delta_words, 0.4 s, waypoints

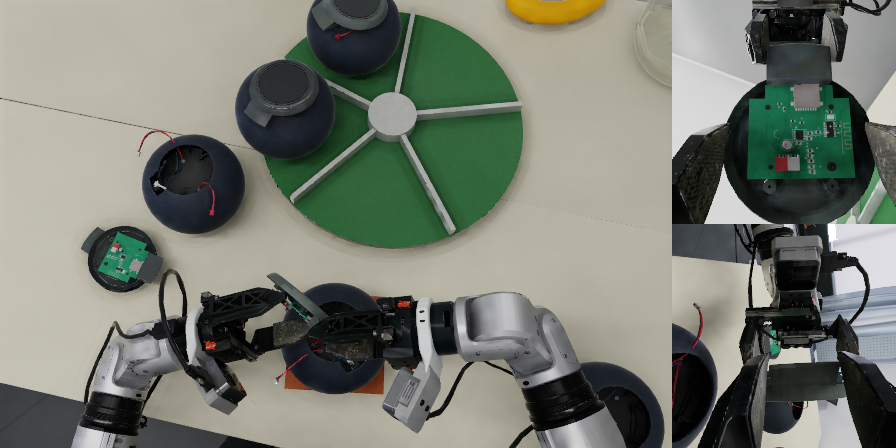R -8 627 94, -94 34 -4, -34 -92 20, 38. L -46 647 124, 93 -32 16, 35 92 -20, 76. Camera 842, 0 95 33, 100 0 0

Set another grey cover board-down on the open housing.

R right 13 down 14 away 6 tipaway 13 cw 3 tipright 9 close 18 L left 35 down 32 away 5 tipnear 7 ccw 5 tipleft 8 close 10
